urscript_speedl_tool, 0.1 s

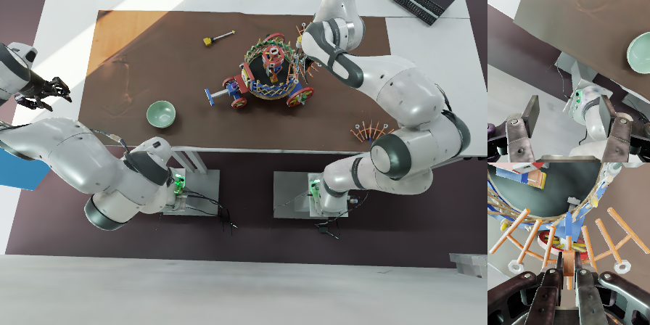R 261 898 645, -6 100 -1, 78 5 63, 13. L -627 775 408, 1 100 1, 88 -1 48, 66. Camera 1142, 0 97 25, 100 0 0

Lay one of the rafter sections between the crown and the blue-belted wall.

speedl(in_tool([0.016, -0.038, 0.008, -0.01, -0.03, -0.30]), a=5) # right
rq_move(255) # right
speedl(in_tool([0.000, 0.000, 0.000, 0.00, 0.00, 0.00]), a=5) # left
rq_move(65) # left
